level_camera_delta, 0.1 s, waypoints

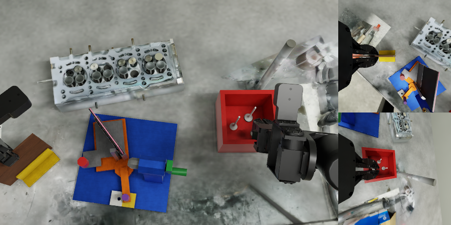R 233 856 256, 4 86 51, 100 0 -8, 5. L -381 842 172, 0 100 -1, 71 0 -70, 5. Camera 993, 0 95 32, 100 0 0

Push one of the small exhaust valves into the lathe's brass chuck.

R450430520512489522495 L502506500500500500495
